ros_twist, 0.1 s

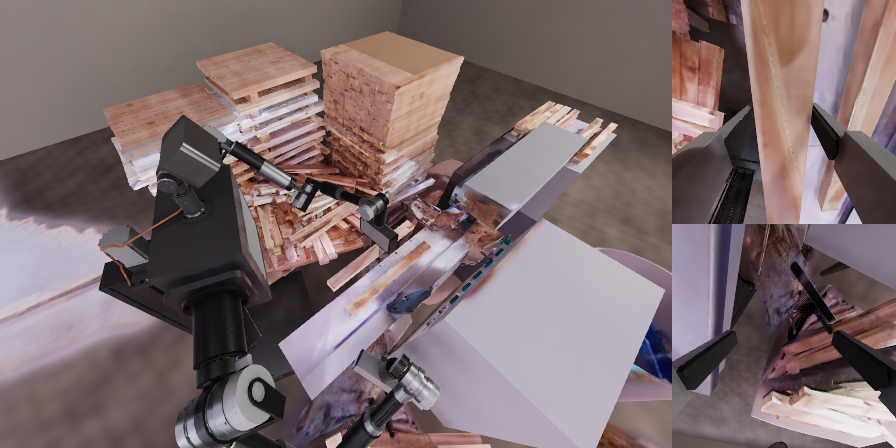R 310 -432 54, -6 1 -100, 64 -77 -5, 82. L 515 -22 63, 6 -5 -100, 34 -94 7, 42. Camera 184 -451 930, 20 56 -80, 94 -34 0

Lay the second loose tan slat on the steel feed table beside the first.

right_twist: {linear: {x: 0.000, y: 0.000, z: 0.000}, angular: {x: 0.00, y: 0.00, z: 0.00}}
right_gripper: {position: 0.082}
left_twist: {linear: {x: 0.026, y: -0.042, z: -0.023}, angular: {x: 0.15, y: 0.05, z: -0.01}}
left_gripper: {position: 0.028}
